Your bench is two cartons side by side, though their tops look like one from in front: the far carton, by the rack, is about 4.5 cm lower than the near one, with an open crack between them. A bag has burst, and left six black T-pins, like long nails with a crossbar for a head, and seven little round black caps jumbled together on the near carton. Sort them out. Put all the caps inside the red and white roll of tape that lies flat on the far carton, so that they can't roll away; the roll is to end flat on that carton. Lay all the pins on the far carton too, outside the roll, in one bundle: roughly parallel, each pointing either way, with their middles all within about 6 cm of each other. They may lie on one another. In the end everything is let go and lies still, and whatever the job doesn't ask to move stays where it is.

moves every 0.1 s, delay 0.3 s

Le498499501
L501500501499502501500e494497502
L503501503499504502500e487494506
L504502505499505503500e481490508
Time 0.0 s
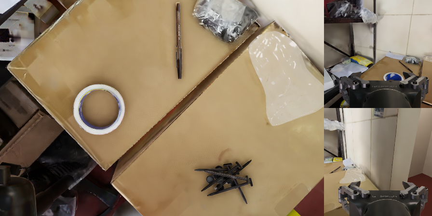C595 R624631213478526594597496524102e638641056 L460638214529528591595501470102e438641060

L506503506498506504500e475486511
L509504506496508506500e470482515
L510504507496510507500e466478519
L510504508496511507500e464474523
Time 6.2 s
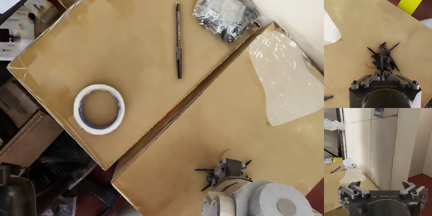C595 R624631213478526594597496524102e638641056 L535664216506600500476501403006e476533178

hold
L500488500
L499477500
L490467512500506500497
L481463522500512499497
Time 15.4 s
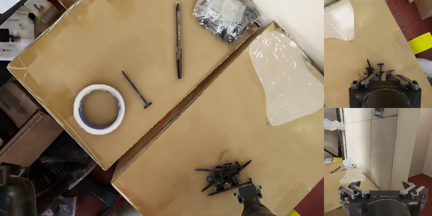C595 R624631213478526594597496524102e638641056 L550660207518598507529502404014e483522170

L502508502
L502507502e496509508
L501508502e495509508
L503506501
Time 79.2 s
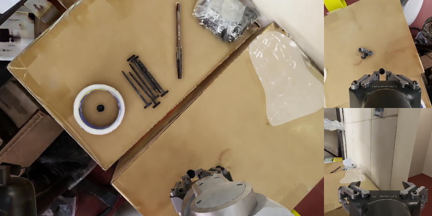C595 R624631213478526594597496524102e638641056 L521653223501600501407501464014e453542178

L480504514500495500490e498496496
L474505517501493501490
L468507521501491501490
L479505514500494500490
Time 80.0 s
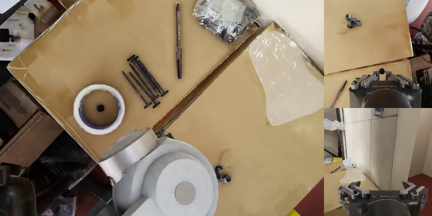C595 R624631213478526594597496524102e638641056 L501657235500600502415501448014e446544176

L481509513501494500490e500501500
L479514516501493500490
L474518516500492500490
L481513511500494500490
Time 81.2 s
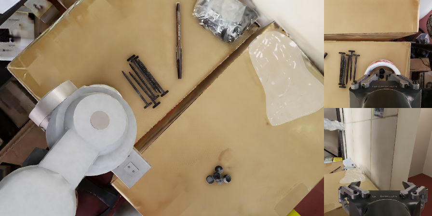C595 R624631213478526594597496524102e638641056 L484673245500600501426501433014e444553179

L499507501
L499507501500499500490
L499504502
L500501502
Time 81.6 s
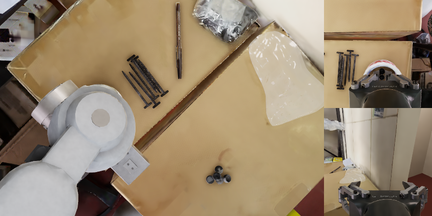C595 R624631213478526594597496524102e638641056 L483676245500600501426501433014e444555180

hold
hold
hold
hold
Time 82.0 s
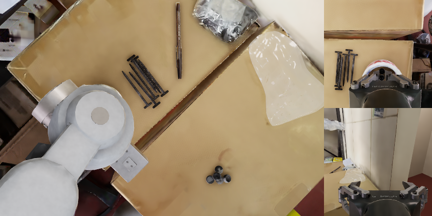C595 R624631213478526594597496524102e638641056 L483678245500600501426501432014e444555180

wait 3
L500499500501500500514
L500499500501500500509
L500484499500499500507
L499469499499497500500
L512457496500491498500
L526456490500486497500
L532468484499488497500
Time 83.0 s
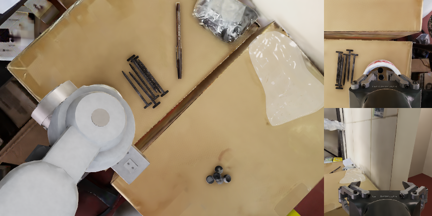C595 R624631213478526594597496524102e638641056 L483674245500600501427500431022e444553179

L533480483499490498500
L532487482499490499500
L521491488500495499500
L522492488500495499500
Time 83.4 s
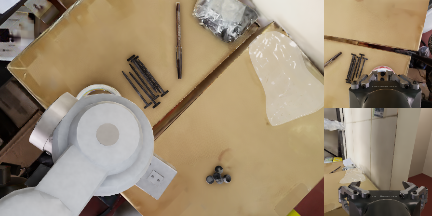C595 R624631213478526594597496524102e638641056 L492660240503600500441502419022e444547176

L527492486500491498500e509490499
L535490483500491498500e512488500
L520493489500495499500
L521498488499495499500
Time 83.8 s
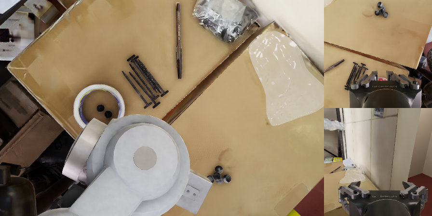C595 R624631213478526594597496524102e638641056 L502657234505600500452502413022e446544176

L528499486500491498500
L535500481500491498500
L522501486499495499500e513491501
L522502487499495499500e517488500
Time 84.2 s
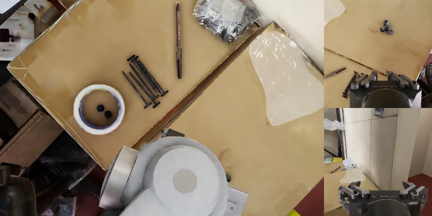C595 R624631213478526594597496524102e638641056 L512654229507600500462503407022e450541176

L525502487500491499500
L528504483499491499500
L521503487499495499500e517490500
L518502489500496499500e520485497
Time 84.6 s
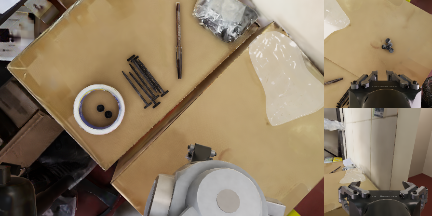C595 R624631213478526594597496524102e638641056 L523655223510600500474503404022e455539177

L514501493501495500500
L512503491500495500500
L512502492500497500500e516489497
L511501492500498500500e521484495
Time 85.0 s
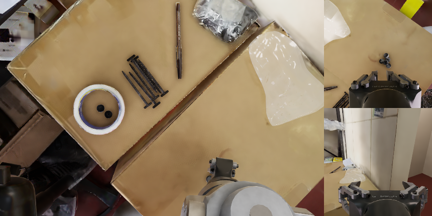C595 R624631213478526594597496524102e638641056 L532656217512599500483502401022e461536177

L506500496501498501500
L504502497500498500500
L505502495e516488494
L507501495500498500500e521484492
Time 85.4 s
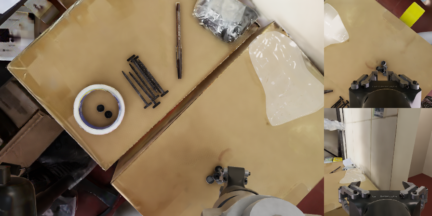C595 R624631213478526594597496524102e638641056 L537656214512599501488502401022e467532176

L504500498
L501501498
L500501498
Le506495497
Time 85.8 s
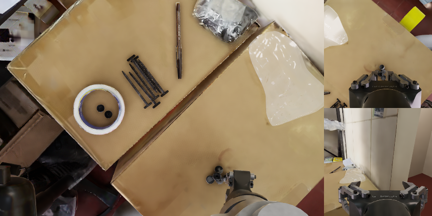C595 R624631213478526594597496524102e638641056 L540656213513599501491502400022e472529175

Le506495497
hold
hold
hold
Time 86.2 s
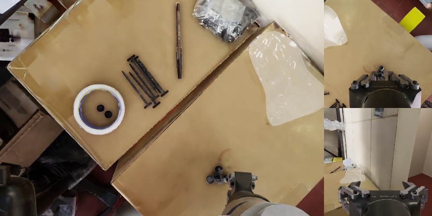C595 R624631213478526594597496524102e638641056 L541657212513599501491502400022e474528174

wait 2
L501509499
L502515500
L501518498
L501514499e511502503
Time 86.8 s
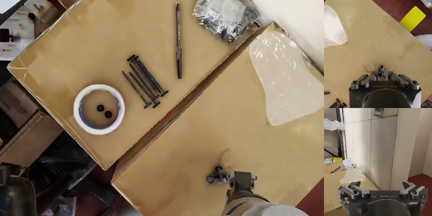C595 R624631213478526594597496524102e638641056 L541657213513599502492503400022e475528174

L501511499e511500501
L500509501
L500508501
L501509500
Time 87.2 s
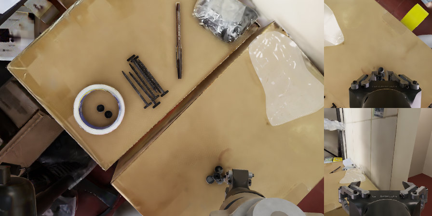C595 R624631213478526594597496524102e638641056 L541663212513599501491502400022e476530176

L501508501
L501507501
L500504501
hold
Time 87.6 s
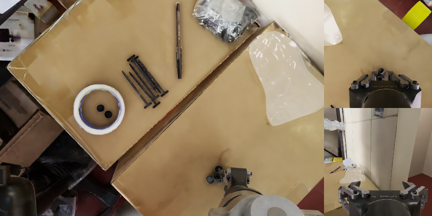C595 R624631213478526594597496524102e638641056 L542666212512599501491502400022e478531177

hold
hold
L500501501500499500478
L500501500499499500478
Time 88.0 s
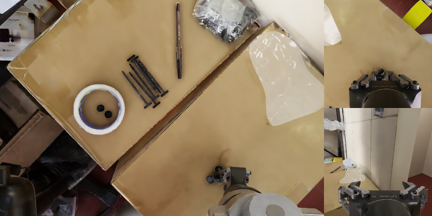C595 R624631213478526594597496524102e638641056 L542667212512599501491502400022e478532178

L500501500499500500486
L500500500500500500486
L500500500500500500486
hold
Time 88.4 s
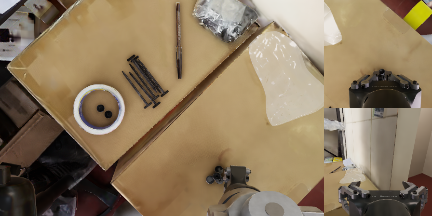C595 R624631213478526594597496524102e638641056 L542668212513599500492502400015e479532178

hold
L499489499
L498478500
L486469510501505500490
L474467517502510501490
